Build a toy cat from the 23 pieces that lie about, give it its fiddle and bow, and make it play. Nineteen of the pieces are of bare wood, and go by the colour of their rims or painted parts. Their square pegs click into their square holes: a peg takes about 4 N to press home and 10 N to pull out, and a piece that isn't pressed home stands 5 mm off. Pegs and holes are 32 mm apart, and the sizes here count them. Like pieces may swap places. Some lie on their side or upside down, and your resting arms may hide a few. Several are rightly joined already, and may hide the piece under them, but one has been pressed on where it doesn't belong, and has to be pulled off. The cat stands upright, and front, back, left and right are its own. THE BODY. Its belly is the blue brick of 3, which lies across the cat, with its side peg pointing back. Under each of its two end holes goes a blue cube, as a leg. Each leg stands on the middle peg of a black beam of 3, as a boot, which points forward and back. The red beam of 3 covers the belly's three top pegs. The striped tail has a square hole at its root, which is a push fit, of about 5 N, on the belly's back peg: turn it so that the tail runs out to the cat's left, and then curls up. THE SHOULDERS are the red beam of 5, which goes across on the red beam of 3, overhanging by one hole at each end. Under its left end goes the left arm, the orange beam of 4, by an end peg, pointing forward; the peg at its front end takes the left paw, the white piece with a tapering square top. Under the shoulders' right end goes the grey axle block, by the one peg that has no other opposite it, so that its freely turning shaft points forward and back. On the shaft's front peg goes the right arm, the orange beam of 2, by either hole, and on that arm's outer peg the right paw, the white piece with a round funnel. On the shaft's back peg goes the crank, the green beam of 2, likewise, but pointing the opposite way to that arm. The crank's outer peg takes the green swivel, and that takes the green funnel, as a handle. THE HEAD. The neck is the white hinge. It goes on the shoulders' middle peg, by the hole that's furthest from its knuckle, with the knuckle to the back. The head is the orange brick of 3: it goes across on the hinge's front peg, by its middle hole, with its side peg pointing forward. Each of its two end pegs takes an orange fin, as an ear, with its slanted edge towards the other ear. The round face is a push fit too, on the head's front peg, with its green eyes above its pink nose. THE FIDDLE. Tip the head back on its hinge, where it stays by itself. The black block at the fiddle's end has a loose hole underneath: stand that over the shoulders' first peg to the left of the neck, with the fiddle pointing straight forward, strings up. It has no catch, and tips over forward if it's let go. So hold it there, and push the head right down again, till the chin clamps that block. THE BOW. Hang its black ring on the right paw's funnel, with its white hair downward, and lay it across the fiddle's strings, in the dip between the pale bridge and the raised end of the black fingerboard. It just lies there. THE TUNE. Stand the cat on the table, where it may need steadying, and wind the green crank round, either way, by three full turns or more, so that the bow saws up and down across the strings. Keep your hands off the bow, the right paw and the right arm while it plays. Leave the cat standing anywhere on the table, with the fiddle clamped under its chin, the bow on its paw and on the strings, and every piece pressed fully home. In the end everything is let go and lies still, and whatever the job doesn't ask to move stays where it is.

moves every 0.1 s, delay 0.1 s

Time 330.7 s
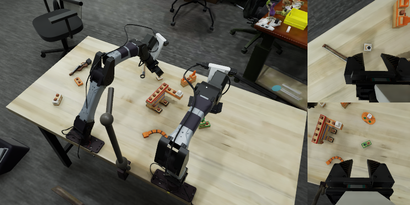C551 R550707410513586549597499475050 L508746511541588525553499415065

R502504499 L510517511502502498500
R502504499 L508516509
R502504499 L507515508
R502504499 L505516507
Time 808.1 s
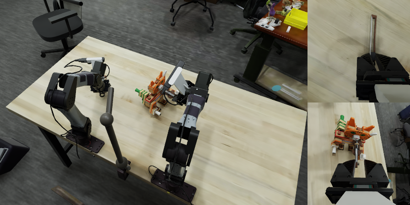C551 R528718441464559573552448568030 L426759487498587550600499506018

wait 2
L500503500499500499490
L499507501
L499510501498500497490
L499513501498500497490
L500515500497500498490
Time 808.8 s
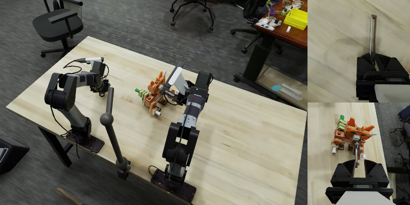C551 R528718441464559573552448568030 L426759488499587550600497507018

L501515499
L501513499
L501511500
L501509500
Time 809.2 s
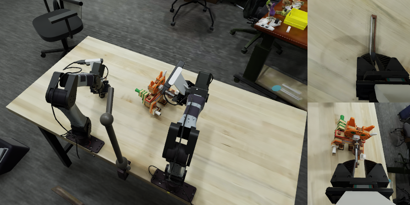C551 R528718441464559573552448568030 L426762487500587549600496507018

L500508500
L500507499
L500507499
L500507498
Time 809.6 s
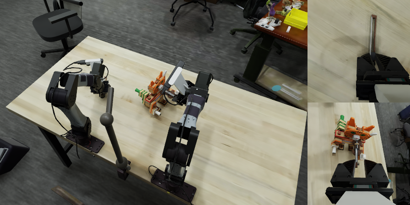C551 R528718441464559573552448568030 L426762488501587550600495507018

L500507498
L500507498
L500507498
L500508498
L500506498
L500504499
hold
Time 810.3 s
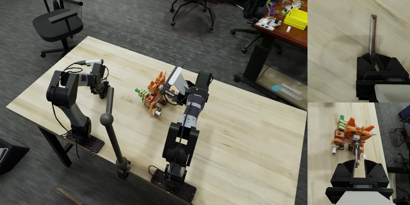C551 R528718441464559573552448568030 L426763488500588548600496507018

L500502499
L500502499
L500502499
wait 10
L500501499500501500521
L500501499500501500521
L500501499500500500518
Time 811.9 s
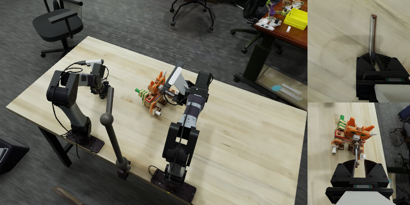C551 R528718441464559573552448568030 L426764487501588548600496506037

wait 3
L499490497
L499480494
L499466496493500500500
L499452502487500500500
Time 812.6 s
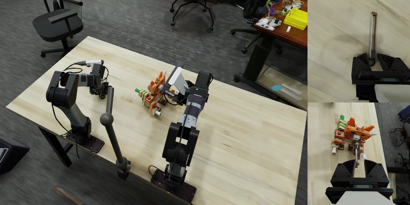C551 R528718441464559573552448568030 L426763486500589546600496506038

L500451519478500500500
L499466523468500500500
L498486515462501501500
L497492504461502501500
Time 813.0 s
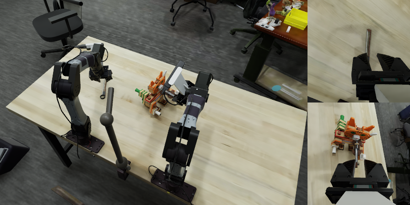C551 R528718441464559573552448568030 L426748500500595532600497508038

L498497492470502501513
L498500487478501500513
L498507480485501500507
L499510484489501500500
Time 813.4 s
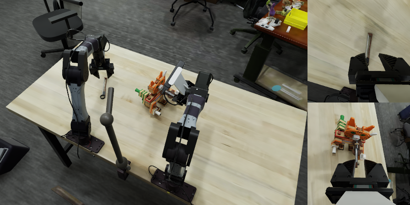C551 R528718441464559573552448568030 L426750504499600507600500507050

L499508490494500500500
L500507494497500500500
L499505494
L499503495
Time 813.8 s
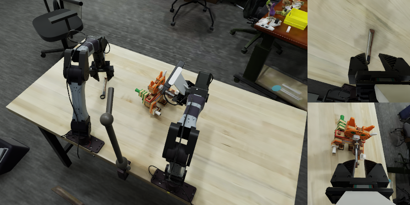C551 R528718441464559573552448568030 L426753502499600501600501507050

L500500497
L500499497
L500499497
L500499496
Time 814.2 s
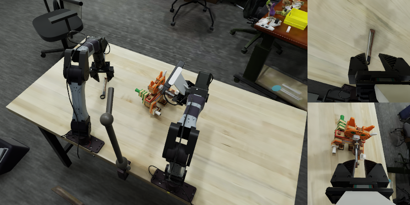C551 R528718441464559573552448568030 L426754502499600502600501507050

L500499496
L500499496
L500499496
L500499496
L500499496
L500499496
L500499497
L500499497
L500499498
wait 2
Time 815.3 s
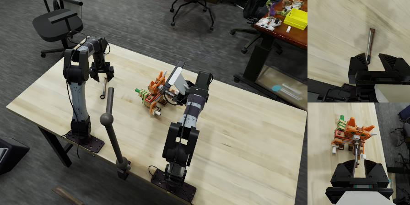C551 R528718441464559573552448568030 L426754501499600501600501507050

hold
L500506499
L500514499499501500500
L501520499
L501524500
L501524502
L501523503
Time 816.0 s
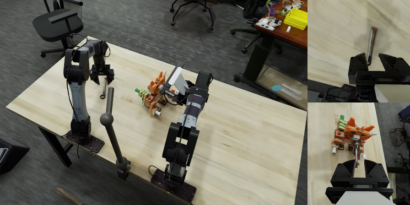C551 R528718441464559573552448568030 L425759499499600498600501507050

L502519505
L502517505
L501515505
L501514504
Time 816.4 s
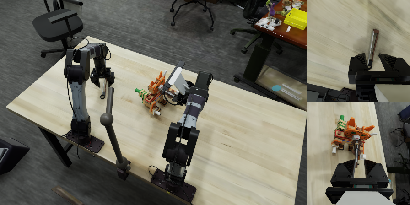C551 R528718441464559573552448568030 L425764499499600498600501507050

L501510503
L501507502
L501505502
L501505501
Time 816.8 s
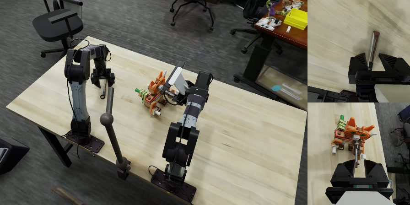C551 R528718441464559573552448568030 L425766500499600499600501507050

L501505500
L501505500
L501505500
L501505500
L501505500
L501505500
L501505500
L501504499
L500503499
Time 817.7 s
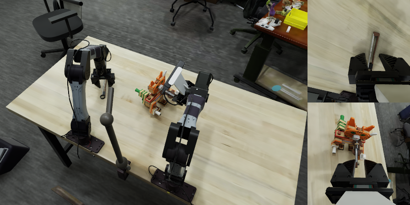C551 R528718441464559573552448568030 L426766500499600500600501506050

L500503499
L500503499500501500460
L501503499500501500460
L500503499500500501469
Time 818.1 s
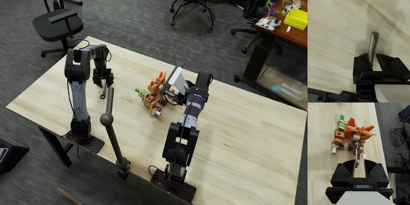C551 R528718441464559573552448568030 L426766501500600500600500506024

L499503498499500501486
L499503498499500501487
L498503498499499501487
L499503498
L499503498
L499503498
L498503498
L498503498
L498503498
L499503498
L499503498
L499503498
R497496498499502503500 L498493498
R495493497497505507500 L498483498
R490486493493511514500 L505465495500498496490
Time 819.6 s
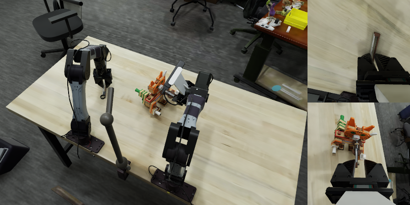C551 R528718441464559573553448567030 L426766500500600500600500505015

R485480489490515520500 L512447491500496492490
R480472486486520526500 L529434482501497487490
R477466485484523530500 L543424472503498483490
R477462484482525532500 L553422463503499479490
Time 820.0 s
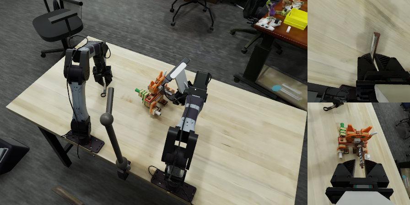C551 R522712437463559572573470562030 L431755496507600497599493507015

R477463482480527533500 L559424458502501477490
R477465481478527534505 L559428457501501476490
R476467480477528535505 L558429457500501476490
R476467479477528535505 L559428457501502475490
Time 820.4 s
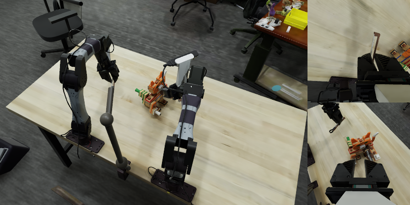C551 R514700433462560571590506544034 L448736484527596497596474504015

R476466478476528534500 L559426457502504474490
R475463477477527532505 L559425456504506473490
R475462477478526530500 L558425456505507472490
R475465476481522525500 L558425457508510472490
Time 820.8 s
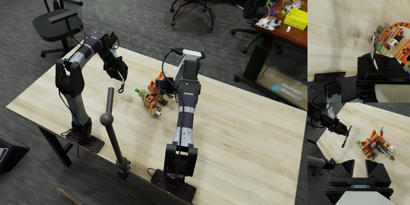C551 R506690428459561568590537521039 L463721473544590495590456498015

R477467477484519520500 L557424458510511472490
R481476484489514513500 L553427463513512473490
R484484492493510508500 L549429467514512473490
R491495500495507504500 L542436474515511475490
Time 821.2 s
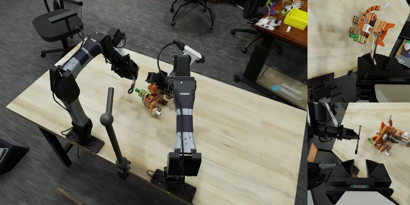C551 R497680423456562565583556502040 L479705459561579493577439484015

R494500506498506502500 L537440478515510477490
R497501509500504500500 L530446483514508480490
R497501511501503499500 L524451487512506483490
R499501511502502499500 L517456491511504485490
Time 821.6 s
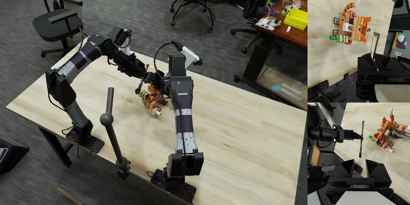C551 R494681422457564564581558497040 L490696452571570492566431471014

R500500511 L513458493510503486490
R500500509 L508462494509502487490
R500499509 L506465495508502489490
R500499508 L504467495507502490490
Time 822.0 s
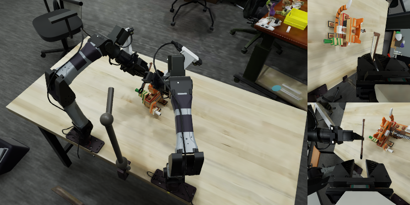C551 R494681423457564564581558496040 L493692451574567494562429467015

R500499508 L503469495507502490490
R500498508 L503470495506502490490
R500498508 L503470495506502491490
R500499508 L503470495506502491490
R500498507 L503471495506501491490
R500498507 L503471495506501491490
R500498508 L502471495506502491490
R500498507 L502471496506502491490
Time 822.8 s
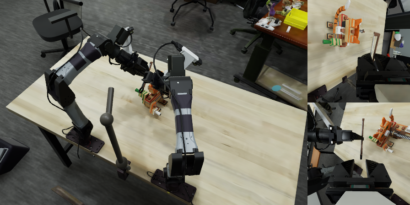C551 R494681423458564564581558496040 L493692451574567494562428467015

R500498507 L502471496506502491490
R500498507 L502472495507502491490
R500498507 L502472495507502491490
R500498507 L502472496507502491490
R500499507 L502472496507502491490
R499499505 L502472496507502491490
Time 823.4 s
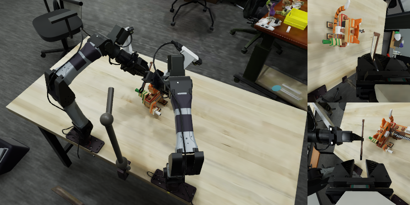C551 R494681424458564565582558496040 L493692451574567493561428467015

R500499503 L502472496507502491490
L502472496507502491490
L502474496506501492490
L502480497504501494490
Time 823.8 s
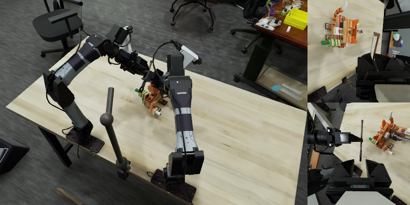C551 R494681424458563565582557497040 L493687450577563495558427464015

L502489499502501497490
L502497500
hold
hold
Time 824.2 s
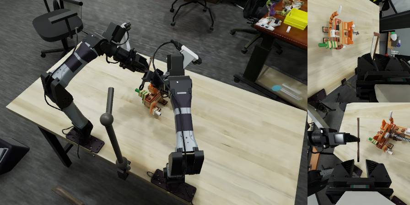C551 R494681425459563565582557497040 L493684449579561496555426462015

hold
R496503505
R492507509499501500500
R488510512
R488512514 L501502501
R490510514 L501503501
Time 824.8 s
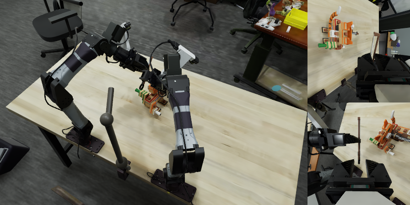C551 R491683427458564565582557497040 L493684449580560496555426462015

R492508514500503500500 L501503501
R493507513 L501503500
R494507512 L500502500
R495507511 L500502500
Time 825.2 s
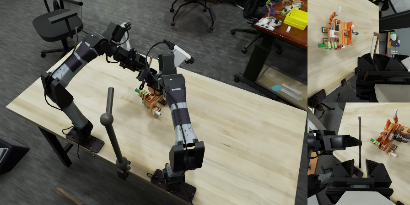C551 R488686430459564564582557495040 L494684449580561496555426462015

R496507510 L500502500
R496506508 L500503500
R497505506 L501503500
R498503504 L500502500
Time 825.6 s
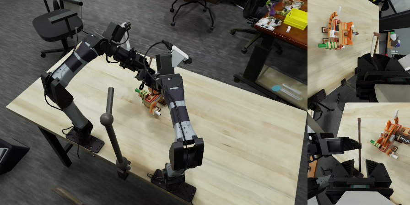C551 R486688433459564565582557495040 L494684449580561496555426462015

R499502503 L500502500
R499502501 L501503500
R499502501 L500502500
R499503500 L500502500
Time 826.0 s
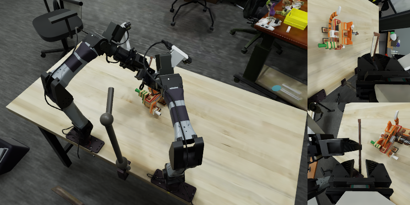C551 R486688434460564565582557495040 L494684449580560496555426462015

R499503500 L500503500
R499503500 L500502500
R499502500 L500503500
R500502500 L500503500
R500502500 L500503500
L500503500
L500503500
L500503500
L500502500
L500502500
L500502500
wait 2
R500501500500500500460
R500500500500500500460
R500500500500500500482
